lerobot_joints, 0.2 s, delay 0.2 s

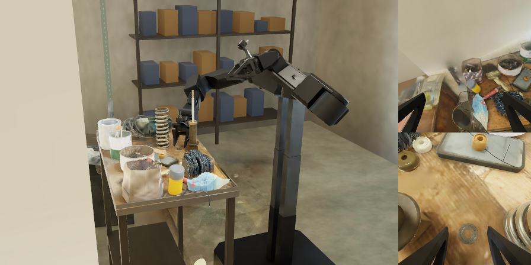R joints -58 46 87 -107 -65 -14 35, 441 -96 23, 44 52 -73, 77 -64 1, 51. L joints 94 -75 -55 141 66 43 -81, 349 303 436, 93 0 -37, -12 -95 -30, 99. Camera 975 1695 767, -31 -89 -34, -94 33 0
{"right_j1.pos": -58.5, "right_j2.pos": 45.6, "right_j3.pos": 86.7, "right_j4.pos": -107.2, "right_j5.pos": -65.2, "right_j6.pos": -13.6, "right_j7.pos": 35.4, "right_grip.pos": 51, "left_j1.pos": 94.3, "left_j2.pos": -74.6, "left_j3.pos": -54.8, "left_j4.pos": 140.7, "left_j5.pos": 65.8, "left_j6.pos": 43.3, "left_j7.pos": -81.1, "left_grip.pos": 99}

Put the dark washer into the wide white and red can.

{"right_j1.pos": -57.4, "right_j2.pos": 45.0, "right_j3.pos": 87.4, "right_j4.pos": -105.6, "right_j5.pos": -64.5, "right_j6.pos": -13.2, "right_j7.pos": 34.2, "right_grip.pos": 52, "left_j1.pos": 94.3, "left_j2.pos": -74.6, "left_j3.pos": -54.8, "left_j4.pos": 140.7, "left_j5.pos": 65.8, "left_j6.pos": 43.3, "left_j7.pos": -81.1, "left_grip.pos": 99}
